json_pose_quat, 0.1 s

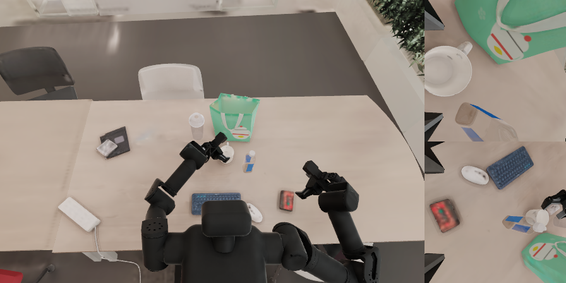R 309 -385 277, 31 41 -86, 81 -59 0, 107. L 574 -42 120, 37 -61 -71, -85 -52 1, 107. Camera -124 45 1414, 51 -1 -86, 0 -100 1
{"right": {"position": [0.309, -0.385, 0.277], "rotation": [0.119, -0.859, -0.438, -0.239], "gripper": 0.107}, "left": {"position": [0.574, -0.042, 0.120], "rotation": [0.189, 0.807, -0.449, 0.333], "gripper": 0.107}}

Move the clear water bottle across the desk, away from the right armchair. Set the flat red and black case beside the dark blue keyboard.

{"right": {"position": [0.310, -0.385, 0.278]}, "left": {"position": [0.572, -0.046, 0.121], "rotation": [0.193, 0.803, -0.453, 0.336]}}
